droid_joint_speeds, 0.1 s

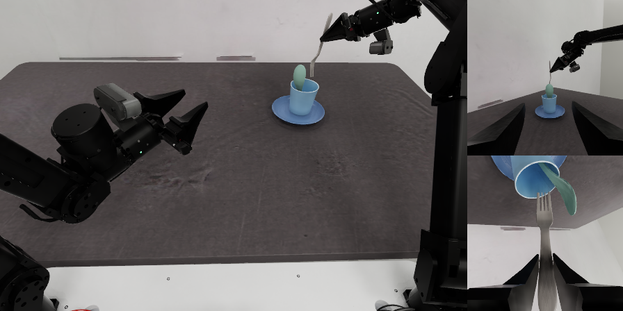R joints -7 133 138 -65 -50 147, 546 -237 212, 41 72 -56, -71 64 29, 17. L joints -34 81 13 78 13 -1, 282 75 194, 68 -71 18, -72 -70 -1, 58. Camera -157 16 470, 73 -4 -68, -3 -100 2

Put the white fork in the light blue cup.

[0.03, -0.22, -0.96, 0.78, 0.01, 0.03, 0.97, 0.00, 0.00, 0.00, 0.00, 0.00, 0.00, 0.34]
